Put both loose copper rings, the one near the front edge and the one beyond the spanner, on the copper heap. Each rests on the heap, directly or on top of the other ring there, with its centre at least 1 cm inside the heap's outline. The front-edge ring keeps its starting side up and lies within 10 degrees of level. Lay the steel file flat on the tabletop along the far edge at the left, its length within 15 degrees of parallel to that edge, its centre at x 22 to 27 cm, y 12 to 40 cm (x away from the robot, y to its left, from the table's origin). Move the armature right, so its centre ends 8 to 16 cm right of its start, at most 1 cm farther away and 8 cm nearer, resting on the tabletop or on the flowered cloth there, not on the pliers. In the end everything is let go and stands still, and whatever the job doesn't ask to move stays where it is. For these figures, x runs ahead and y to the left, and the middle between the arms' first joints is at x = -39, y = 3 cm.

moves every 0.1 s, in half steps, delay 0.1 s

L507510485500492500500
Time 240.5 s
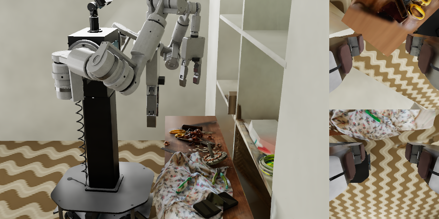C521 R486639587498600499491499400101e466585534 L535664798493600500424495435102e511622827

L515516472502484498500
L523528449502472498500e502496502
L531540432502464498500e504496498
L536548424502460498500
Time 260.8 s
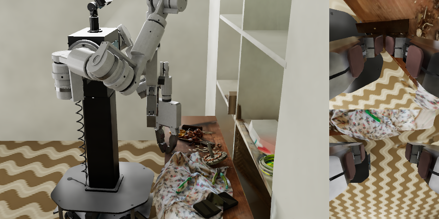C521 R486639587498600499491499400101e466585534 L501726690500600499577500437019e487654762

L518502522500478500500
L519502526500476500500e480520502
L517502524500478500500e476522498
L510502523500478502500
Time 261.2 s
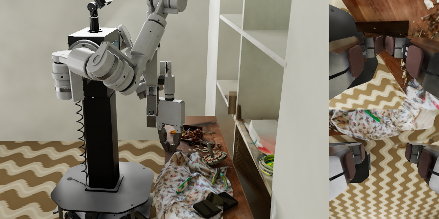C521 R486639587498600499491499400101e466585534 L506726694500600499587499450019e485657764

L512502523500478502500
L510502521500480500500
L508502519500484500500e478516496
L503502510500492500500e481512492
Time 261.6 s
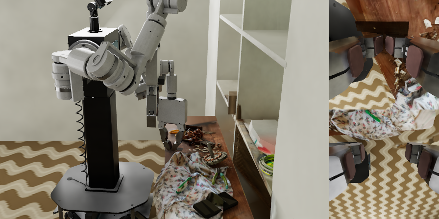C521 R486639587498600499491499400101e466585534 L507726697500600499592500462019e483659764

L500500500500500500500
L500500500500500500500
L505504508502494500500
hold
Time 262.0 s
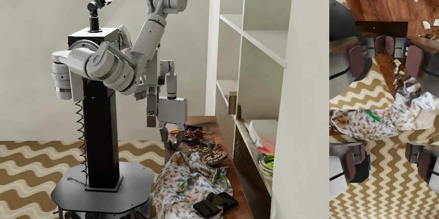C521 R486639587498600499491499400101e466585534 L508726699501600499593499464019e481660763

L493500489
L495502492
hold
hold
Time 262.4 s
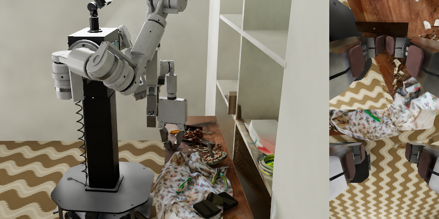C521 R486639587498600499491499400101e466585534 L508726697500600499594499465019e481659762

hold
hold
L500478498
L500458496
L516450498500526498540
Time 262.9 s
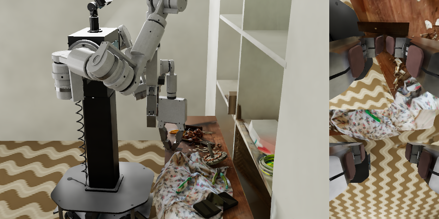C521 R486639587498600499491499400101e466585534 L507723697500600500594500465019e484657762

L528448503500552498540
L535452506500556498540
L539456510502556500540
L539468510502556500524
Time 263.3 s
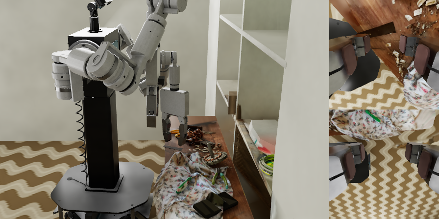C521 R486639587498600499491499400101e466585534 L513712698500600500570500429094e493648764

L537480508500556498507e550454533
L533490509500556498500e544458536
L531496509500556498500
L525500507500556500500
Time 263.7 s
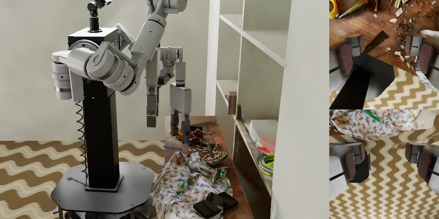C521 R486639587498600499491499400101e466585534 L519710699500600499533499406101e501640769

L527502507502556500500
L527506507502556500500
L527508507500554500500
L521506506500540500500e502498504
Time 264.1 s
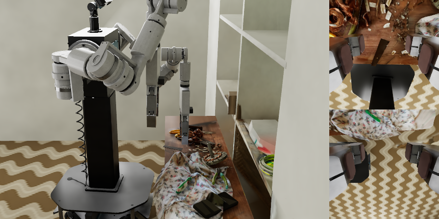C521 R486639587498600499491499400101e466585534 L524711700500600499490499401102e505635773

L515504505502526500500e496506496
L504502500500512500500
hold
hold
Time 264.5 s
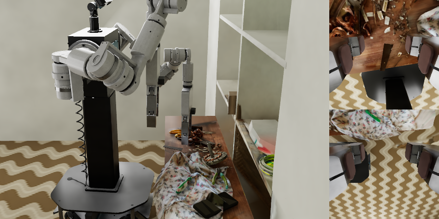C521 R486639587498600499491499400101e466585534 L526711701500600500478500402102e505635773

hold
hold
L492498499500484500500
L483494496500466500500
L473494493500456500500
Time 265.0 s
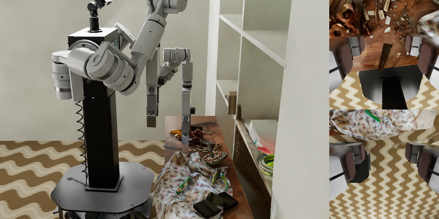C521 R486639587498600499491499400101e466585534 L525711701500600500492500400102e504636772

L469494491500448500500
L469494489500446500500
L467496489498446500500
L467498489498444500500
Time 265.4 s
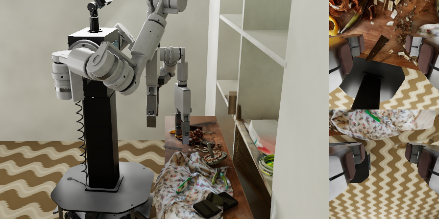C521 R486639587498600499491499400101e466585534 L519710699501600500534500406102e499641767

L467502489500446502500
L467504489500446502500
L467504491500446500500e483516488
L467506491500446500500e487514493
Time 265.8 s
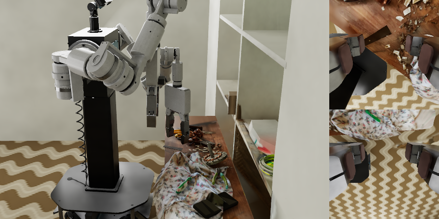C521 R486639587498600499491499400101e466585534 L512710697500600500570500429102e494646763

L471506493500448500500
L475508494498460500500
L483506494498474500500
L492504497500488502500
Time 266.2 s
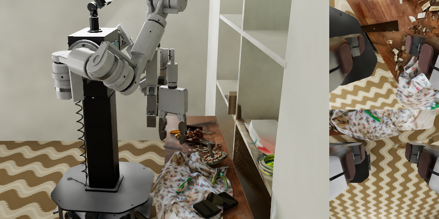C521 R486639587498600499491499400101e466585534 L508712696500600500589500454102e491648761

hold
hold
hold
hold
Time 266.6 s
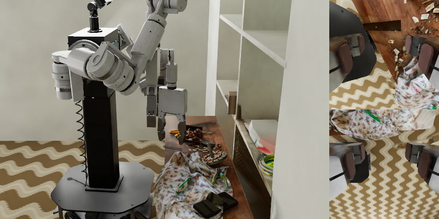C521 R486639587498600499491499400101e466585534 L507712696499600500589501455102e491648761

L508502501502516498460
L516502502502532496460
L524502504503544494460
L531504505503552492460
L533504507503554492495
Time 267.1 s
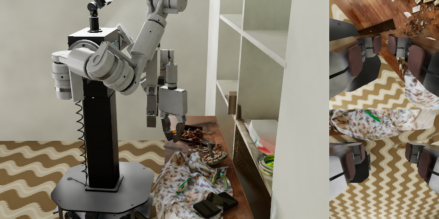C521 R486639587498600499491499400101e466585534 L511712696504600501570498428018e495645764

L533504509503554492500
L533504507503554492500
L533504507503554492500
L531504507503554492500e506504517
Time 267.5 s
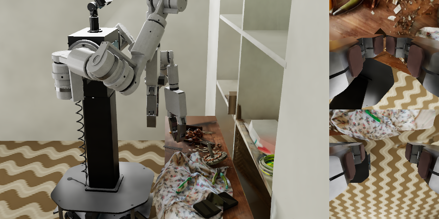C521 R486639587498600499491499400101e466585534 L518713697510600500534496406015e499642769

L531504505505554491500e499512514
L522508502503554494500
L521508504503554492500
L521520506503544494500e486532516
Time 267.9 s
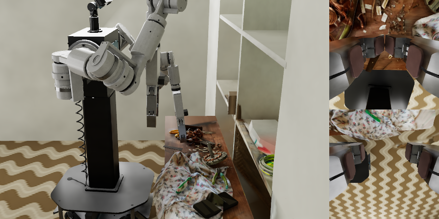C521 R486639587498600499491499400101e466585534 L524714697516599497491498400016e500644774

L516532502502534496500
L506538503502526498500
L500538504502522498500e471542507
L498534502500512498500e466544499
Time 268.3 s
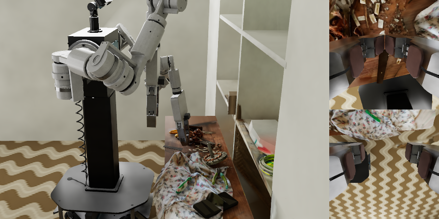C521 R486639587498600499491499400101e466585534 L527721698518598494468500405016e498650777

L494532499
L494522501
L496510502e477522488
L491506507500496500500e468528483
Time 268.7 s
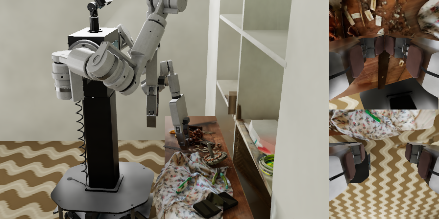C521 R486639587498600499491499400101e466585534 L527726699519598494467501405016e493656777

L481504508500494502500
L479502510500492502500
L479502512500490500500e471524489
L479502512500490500500e464528486
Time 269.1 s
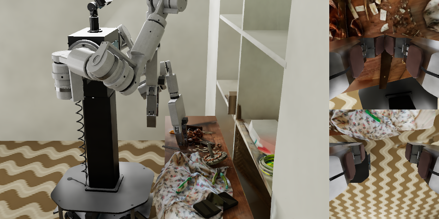C521 R486639587498600499491499400101e466585534 L523726701519598495474501404016e488660775

L475502511500490502500
L479502510500490500500
L483502508500490500500
L488502505
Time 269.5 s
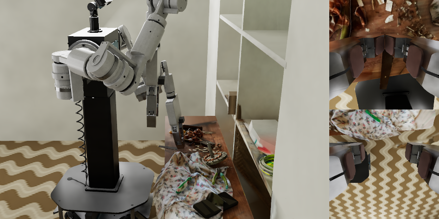C521 R486639587498600499491499400101e466585534 L519726703519598496481500402016e483664773

Le487508495
Le490506497
hold
hold
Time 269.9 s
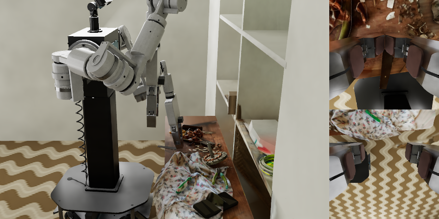C521 R486639587498600499491499400101e466585534 L519726703519598497482500402016e482664772

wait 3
L503488494498488504500
L505476485499478506500
L502482478497464510500
L498494478497452514500
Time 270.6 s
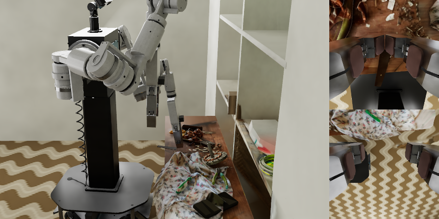C521 R486639587498600499491499400101e466585534 L518723701514599498498499400016e482661767

L496498476497450514500
L493498473497448514500
L500500482499456512500
L503502488499464510500
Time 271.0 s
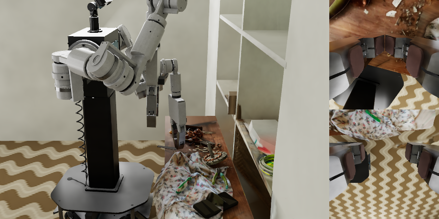C521 R486639587498600499491499400101e466585534 L517724696503600501535499406016e485655762

L499510490499474506500
L497516490500484504500
L495514494500492502500e511494507
L498506498
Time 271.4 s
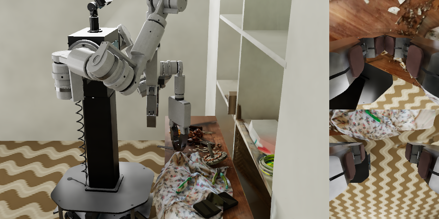C521 R486639587498600499491499400101e466585534 L516726694499600500548500412016e488652762

L494504497
L485502491
L483500490
L481500490e506494501
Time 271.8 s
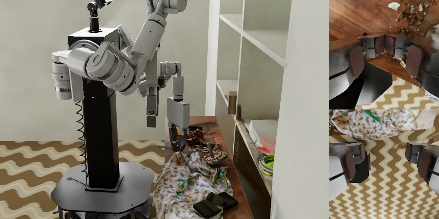C521 R486639587498600499491499400101e466585534 L514727693500600500548500412016e488652762

L483500492e509494505
L487500491
L493500495
hold
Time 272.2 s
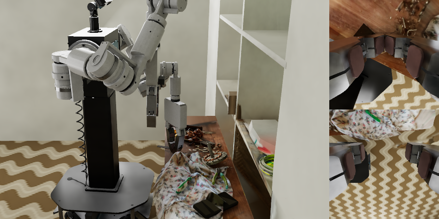C521 R486639587498600499491499400101e466585534 L511727691500600500548500412016e489651762

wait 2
L500476504
L501454506500504500500
L484436520498528500540
L465428536500550500540
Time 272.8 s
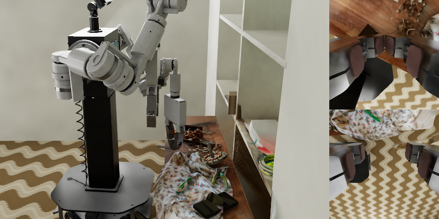C521 R486639587498600499491499400101e466585534 L509718693499600500540500408043e491649762

L460448540500558500540e529486529
L462470542500560500540e526494540
L466488544500562498527
L466500538500562498510
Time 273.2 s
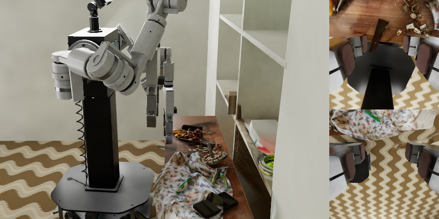C521 R486639587498600499491499400101e466585534 L500710702500600500494500400099e495648768

L473506529500546500500
L482506522500532500500
L491504513500518500500
L498502504e494508499
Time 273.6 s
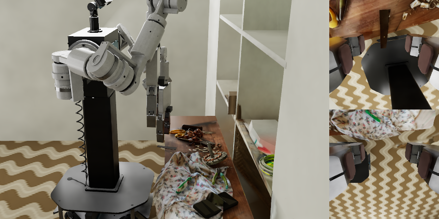C521 R486639587498600499491499400101e466585534 L496711707500600500468500405101e496649773

Le491508495
hold
hold
hold
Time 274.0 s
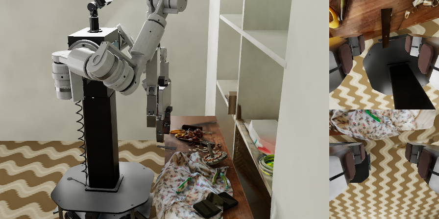C521 R486639587498600499491499400101e466585534 L496711708500600501468501405101e494652773

hold
L486514505500500500460
L471528509500500500460
L467538509500500500481
L463544508500502502483
L470544503
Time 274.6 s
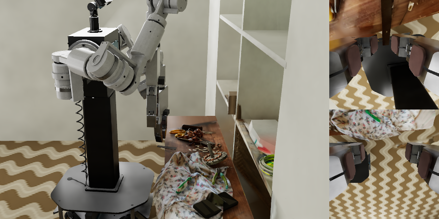C521 R486639587498600499491499400101e466585534 L491719709500600500468500405042e487660772

L488540501
L496538500
L500536500e470524505
L502530500
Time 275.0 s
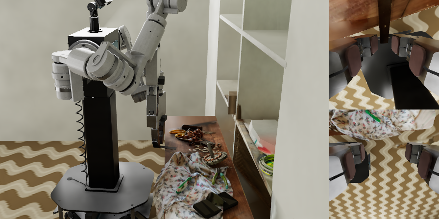C521 R486639587498600499491499400101e466585534 L490726709500600500467500406040e479667772

L502524500
L504512500500498500492
L502502502500500500492
hold
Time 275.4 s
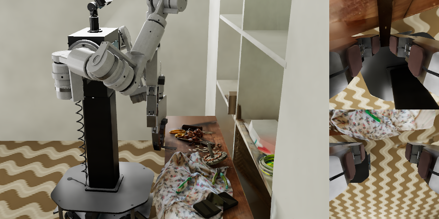C521 R486639587498600499491499400101e466585534 L490729709500600500468500405031e477668773

hold
hold
hold
hold
L498500500500500500492
